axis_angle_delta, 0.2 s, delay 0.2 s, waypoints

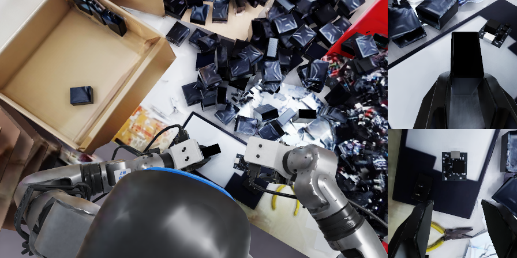R 205 -128 82, -2 29 -96, 100 4 -1, 48. L 190 7 33, 50 -67 -54, -80 -60 1, 23. Camera 94 3 760, 20 6 -98, 31 -95 0

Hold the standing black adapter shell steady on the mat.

right position: -0.1 1.9 -1.6; rotation: -1.00 -0.08 -0.01 8.0; gripper: 4.7
left position: 0.0 1.2 0.2; rotation: -0.01 -0.02 1.00 19.3; gripper: 0.8
